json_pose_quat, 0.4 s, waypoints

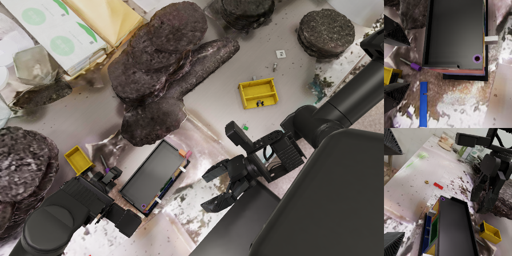R 213 7 183, 31 83 -47, 45 -56 -70, 108. L 418 156 136, 24 -14 -96, -11 98 -17, 61. Camera 178 68 946, 22 -23 -95, -72 -69 0
{"right": {"position": [0.213, 0.007, 0.183], "rotation": [0.451, -0.845, -0.134, -0.252], "gripper": 0.108}, "left": {"position": [0.418, 0.156, 0.136], "rotation": [0.117, -0.064, 0.988, -0.079], "gripper": 0.061}}

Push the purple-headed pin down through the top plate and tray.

{"right": {"position": [0.213, 0.007, 0.184], "rotation": [0.452, -0.845, -0.135, -0.253]}, "left": {"position": [0.471, 0.152, 0.049], "rotation": [0.090, 0.141, 0.986, -0.014], "gripper": 0.060}}
